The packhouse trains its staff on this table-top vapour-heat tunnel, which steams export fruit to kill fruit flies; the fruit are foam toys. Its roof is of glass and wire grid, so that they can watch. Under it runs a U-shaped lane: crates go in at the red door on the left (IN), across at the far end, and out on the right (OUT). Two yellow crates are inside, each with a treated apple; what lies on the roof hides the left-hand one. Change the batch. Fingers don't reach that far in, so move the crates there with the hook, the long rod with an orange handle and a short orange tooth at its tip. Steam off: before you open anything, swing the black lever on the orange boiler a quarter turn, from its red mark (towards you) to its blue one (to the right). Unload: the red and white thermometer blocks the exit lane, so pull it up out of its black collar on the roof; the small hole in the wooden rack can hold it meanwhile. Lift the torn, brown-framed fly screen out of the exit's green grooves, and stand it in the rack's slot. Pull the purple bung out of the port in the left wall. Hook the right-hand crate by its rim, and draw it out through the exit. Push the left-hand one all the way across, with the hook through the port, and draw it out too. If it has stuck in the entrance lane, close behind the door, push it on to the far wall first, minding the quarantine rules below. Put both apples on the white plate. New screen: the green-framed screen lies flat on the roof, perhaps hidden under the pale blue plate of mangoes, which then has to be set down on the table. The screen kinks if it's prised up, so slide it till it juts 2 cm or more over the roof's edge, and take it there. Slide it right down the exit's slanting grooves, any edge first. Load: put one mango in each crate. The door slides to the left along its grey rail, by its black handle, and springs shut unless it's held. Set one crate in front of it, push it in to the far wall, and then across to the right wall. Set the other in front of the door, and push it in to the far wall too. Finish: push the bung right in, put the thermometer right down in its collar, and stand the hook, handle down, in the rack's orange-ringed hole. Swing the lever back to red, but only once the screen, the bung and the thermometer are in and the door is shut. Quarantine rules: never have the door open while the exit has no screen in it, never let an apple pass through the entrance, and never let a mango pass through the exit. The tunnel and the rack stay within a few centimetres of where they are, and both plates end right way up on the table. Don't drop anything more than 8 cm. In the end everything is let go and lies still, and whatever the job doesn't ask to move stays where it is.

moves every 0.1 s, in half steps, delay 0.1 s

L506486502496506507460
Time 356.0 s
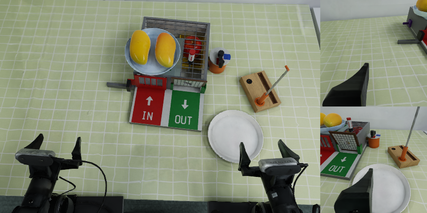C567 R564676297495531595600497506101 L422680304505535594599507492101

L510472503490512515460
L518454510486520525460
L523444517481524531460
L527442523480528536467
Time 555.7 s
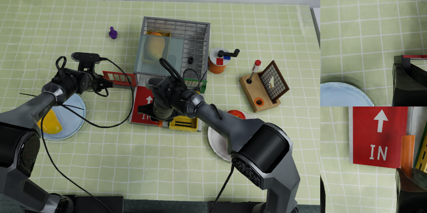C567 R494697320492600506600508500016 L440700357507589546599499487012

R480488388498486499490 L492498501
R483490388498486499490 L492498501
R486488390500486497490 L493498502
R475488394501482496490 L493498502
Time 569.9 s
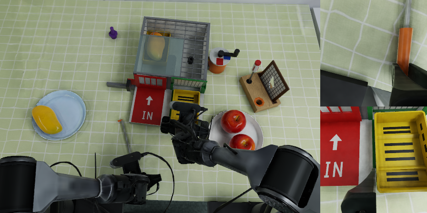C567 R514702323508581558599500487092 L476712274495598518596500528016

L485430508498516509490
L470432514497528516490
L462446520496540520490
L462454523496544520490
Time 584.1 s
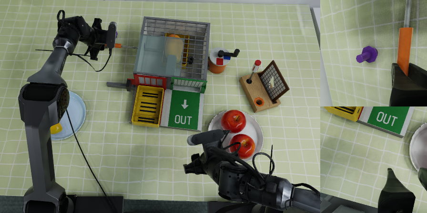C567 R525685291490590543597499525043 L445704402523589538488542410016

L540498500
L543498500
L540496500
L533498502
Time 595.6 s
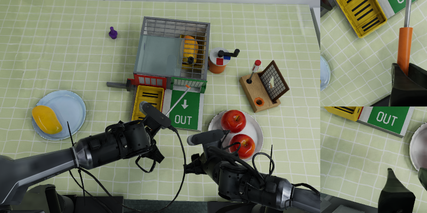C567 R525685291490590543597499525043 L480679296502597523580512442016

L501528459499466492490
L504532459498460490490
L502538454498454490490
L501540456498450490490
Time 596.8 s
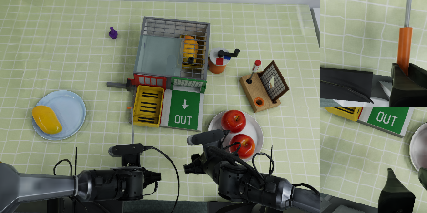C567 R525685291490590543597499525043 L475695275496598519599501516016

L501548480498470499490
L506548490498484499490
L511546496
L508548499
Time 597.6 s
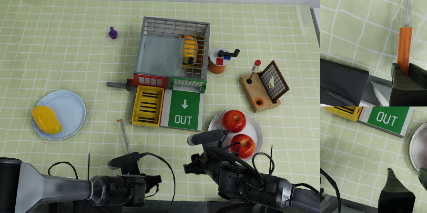C567 R525685291490590543597499525043 L477707273496599517596499528016

L503530503
L503530503
L505528504
L503522503
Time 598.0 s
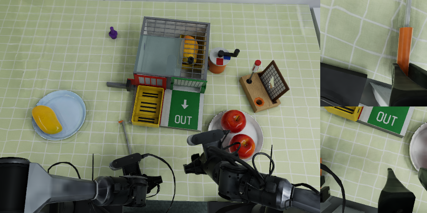C567 R525685291490590543597499525043 L477710273496599517596499528016

L500516503
L497514503
L497514503
L499512502
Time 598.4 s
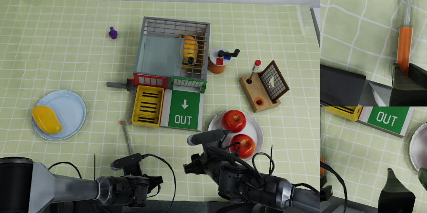C567 R525685291490590543597499525043 L478710273496599517596499528016

L499512502
L499510502
L499506502
hold
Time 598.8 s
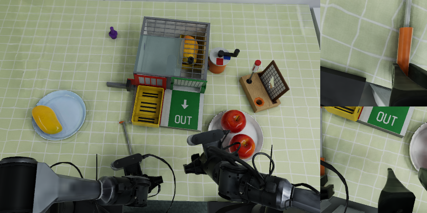C567 R525685291490590543597499525043 L477712273495598517596500528016

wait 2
L500502500500500500525
L500500500500500500525
L500500500500500500518
hold
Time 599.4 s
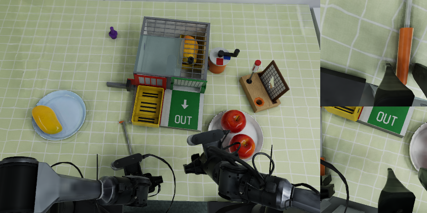C567 R525685291490590543597499525043 L477712273495598517596500528039

hold
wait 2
L498472499
L498444499
L492418525500496500540
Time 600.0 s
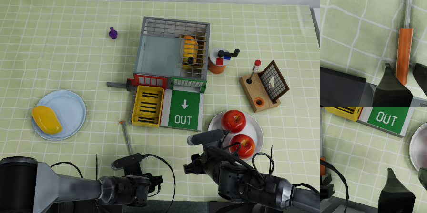C567 R525685291490590543597499525043 L477710273495598518596500528039

L485406551498492499540
L474432570497490500529
L467460575497490500510
L465478575498490499500
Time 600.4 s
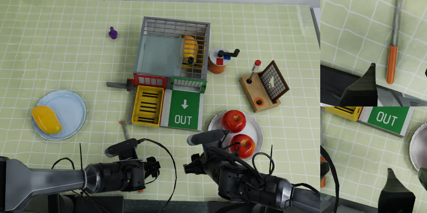C567 R525685291490590543597499525043 L474699284494598517594500534083

L478484550500494497500
L475484547501494496500
L470484553501494496500
L461484567501492496500
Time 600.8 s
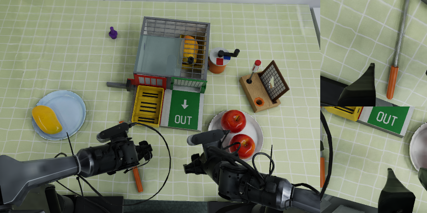C567 R525685291490590543597499525043 L468698294493598517592500539083

L474488546501494496500
L471486543502494494500
L463484550504494493500
L451484561505492494500
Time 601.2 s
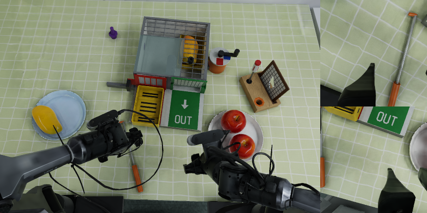C567 R525685291490590543597499525043 L461697302492598517590500544083

L468488541504496495500
L462488536503496497500
L452486541504494495500
L440484549505492497500
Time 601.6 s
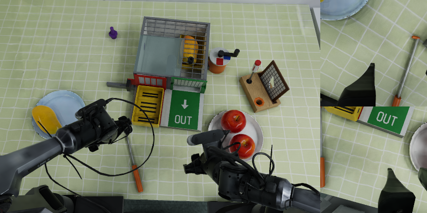C567 R525685291490590543597499525043 L453696310491598517587499549083

L459486533505496497500
L457486529505496497500
L447486531507494498500
L432484536507492498500
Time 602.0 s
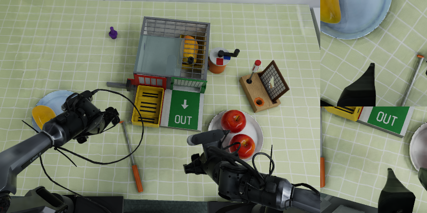C567 R525685291490590543597499525043 L443695316490598519585498553083

L452486525506494500500
L451486521506496500500
L442484521506494500500
L427482524507492501500
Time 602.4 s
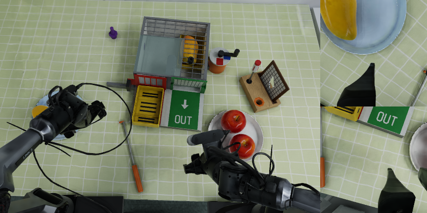C567 R525685291490590543597499525043 L432694319488597519582499557083

L450486518507496501500
L449484514508496499500
L440482512507494501500
L424482511509492502500
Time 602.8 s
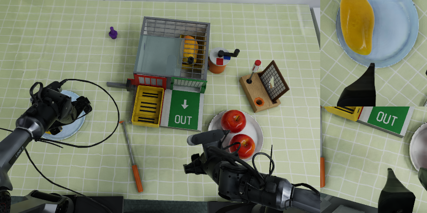C567 R525685291490590543597499525043 L423693321485597520579499561083

L448484508507496501500
L455484506507496501500
L456484502506496502500
L456484502506496502500
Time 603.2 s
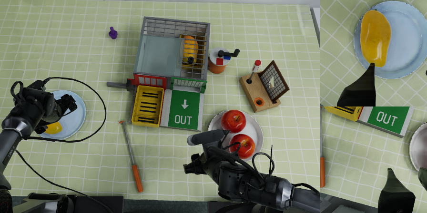C567 R525685291490590543597499525043 L411691322482596521576500565083

L462486502506498502500
L470486504507498501500
L482488506507500501500
L486488504507500501500
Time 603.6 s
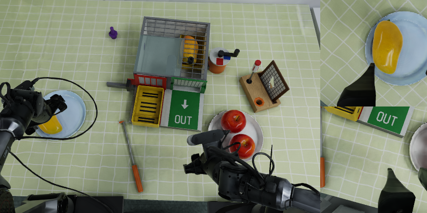C567 R525685291490590543597499525043 L405690321480596521575501567083

L487488502
L486488501
L486488504506500500500
L487488502
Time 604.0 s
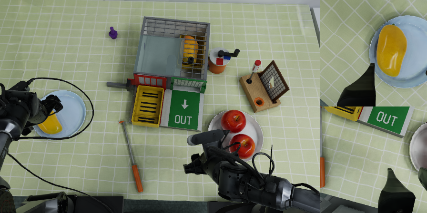C567 R525685291490590543597499525043 L402690321479595521574501567083

L489488504506498500500
L493488505
L499488507506500500500
L502490507506502500500
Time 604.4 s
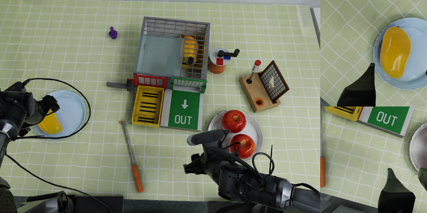C567 R525685291490590543597499525043 L401690320479595521573501568083

L502490507506502500500
L502490507506502500500
L502490507506502500500
L502490507
L500494506
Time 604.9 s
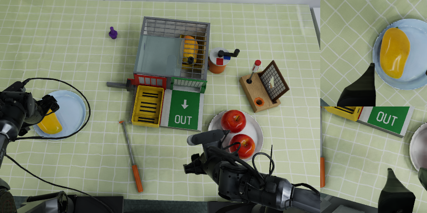C567 R525685291490590543597499525043 L401689320479595523574500567083

L502496504
L500496503
L500496503
hold
hold
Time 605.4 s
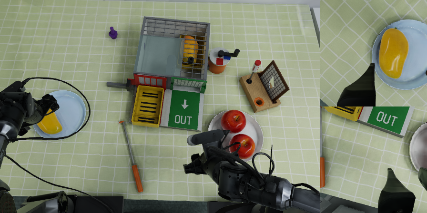C567 R525685291490590543597499525043 L401689321479595523574500567083

hold
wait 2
L496524505
L491546511
L492544509
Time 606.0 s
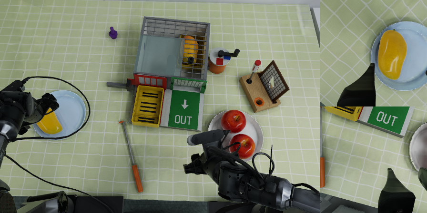C567 R525685291490590543597499525043 L401689322479595525574499567083

L492550503
L492550503496502502500
L490552502
L492546501
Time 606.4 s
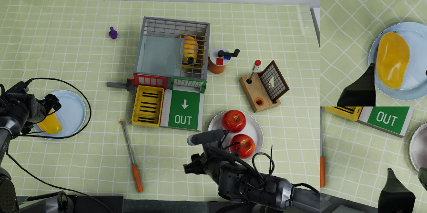C567 R525685291490590543597499525043 L400697325480594526575498566083

L491540498
L493534496
L493532496
L494530495
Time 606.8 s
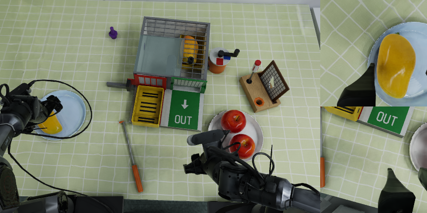C567 R525685291490590543597499525043 L399700326479594526575498566083

L494530495
L495530493
L495526493
L497520492
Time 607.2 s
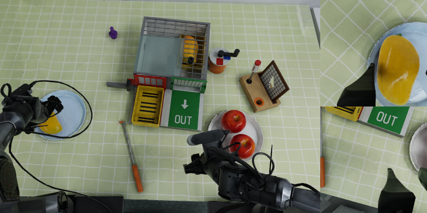C567 R525685291490590543597499525043 L398703327479594526575498566083

L496516489
L498516487
L498516487
L498512490496502499469
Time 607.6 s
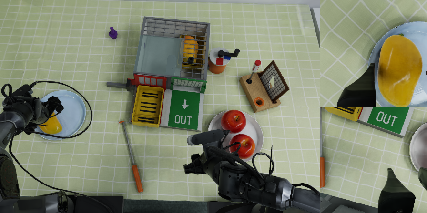C567 R525685291490590543597499525043 L398704326479595525575499566083

L498506496497502500469
L501502498500502500483
L501502498500502500490
L501502498500500500491
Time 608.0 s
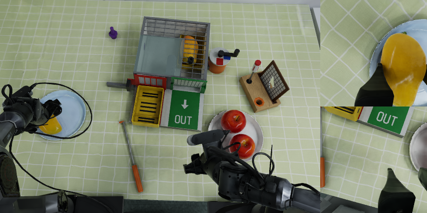C567 R525685291490590543597499525043 L398705325479595525575499566061

L503502500500500500491
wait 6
L501472498
L501444498
L527420518500510500490
L554406538503518497490
L573426547504522495490
L579450546504524495490
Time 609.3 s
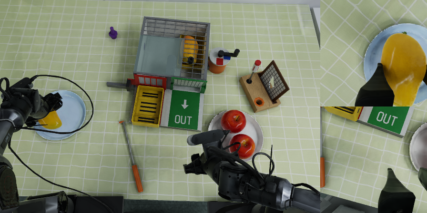C567 R525685291490590543597499525043 L404694330482595526580499560061

L581466543503522497490
L559478530503516497490
L559480527503514497490
L567480529503516497490
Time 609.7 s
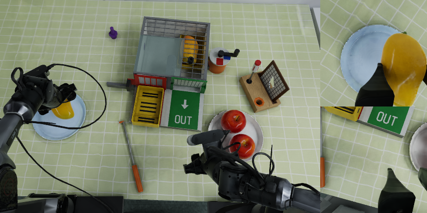C567 R525685291490590543597499525043 L414691336486594530587497550061

L582476533503520497490
L560480525503514497490
L561480518501512496490
L572480514501514496490
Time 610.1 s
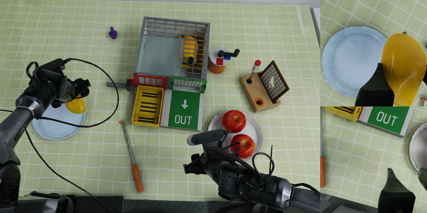C567 R525685291490590543597499525043 L425689340490594532591496540061

L586478516501518496490
L566480512501512496490
L566482506501512496490
L574482500498514496490
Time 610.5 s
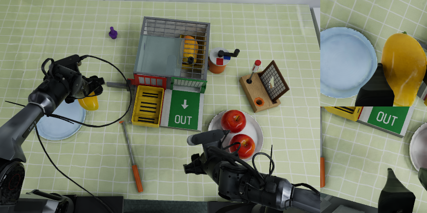C567 R525685291490590543597499525043 L437688342495594534595494531061

L588482496497518495490
L566484496498512496490
L566486491498512496490
L574486487497514497490
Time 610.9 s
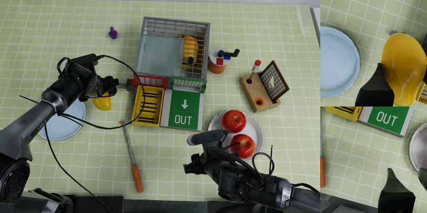C567 R525685291490590543597499525043 L448687342500594533597493522061

L585486484495518496490
L564488487497514497490
L566492485497514500490
L572494483496518502490
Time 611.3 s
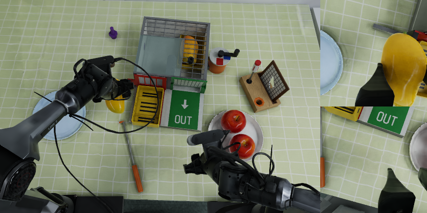C567 R525685291490590543597499525043 L460687340503595531599492513061

L584494479497522503490
L561492487499516502490
L553494490502516504490
L548496494503516505490
